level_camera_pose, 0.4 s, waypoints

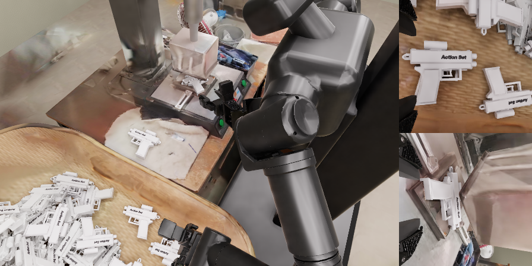R 45 841 831, -39 34 86, 91 -1 41, 56. L -77 1025 217, -36 93 12, 33 0 94, 82. Camera 975, 0 81 59, 100 0 0
R511710458461534586591499541056 L481756304464593512533500594082

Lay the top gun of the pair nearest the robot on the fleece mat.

R511710458462534586591499541057 L462776310470594514532496595082
